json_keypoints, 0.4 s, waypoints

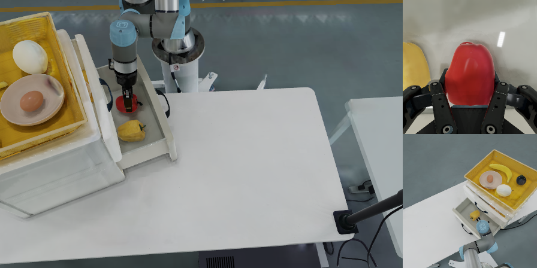R 398 -3 59, 26 0 -96, -80 -55 -22, 58. Camera 841 492 973, -43 -19 -88, -42 91 1
{"arm": {"points": [366.8, -2.7, 174.5, 429.8, 18.7, 67.3, 366.8, -24.7, 50.2]}}

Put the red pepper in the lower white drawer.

{"arm": {"points": [367.9, -4.3, 163.3, 417.1, 7.6, 52.3, 381.8, -16.8, 42.8]}}
